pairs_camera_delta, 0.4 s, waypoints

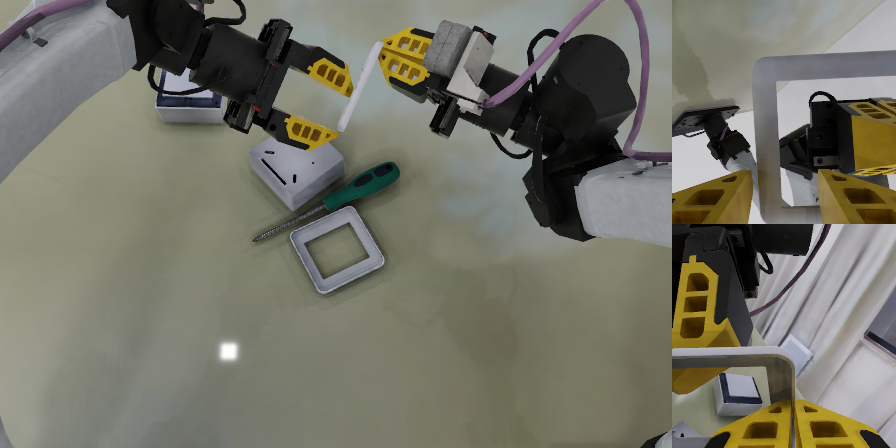R 49 -163 629, -90 -43 11, 42 -90 -12, 1. L -2 -106 620, 86 33 39, 41 -90 -15, 33. Camera 730, 0 -43 -90

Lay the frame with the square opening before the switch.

R: position x=+0 y=+0 z=+1 rotation rx=-0.1 ry=+0.1 rz=+0.2 grip=-1 | L: position x=+0 y=+5 z=+17 rotation rx=-1.3 ry=-0.6 rz=+0.3 grip=-33
